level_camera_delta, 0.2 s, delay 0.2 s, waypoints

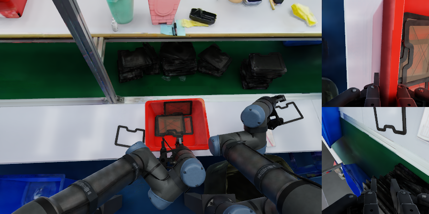R 569 748 363, 71 51 49, -59 81 0, 22. L 115 846 148, -3 91 42, -7 -42 91, 15. Camera 941, 4 92 38, 100 -4 0

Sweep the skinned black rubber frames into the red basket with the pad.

R500500500501500500499 L500509499500500500485
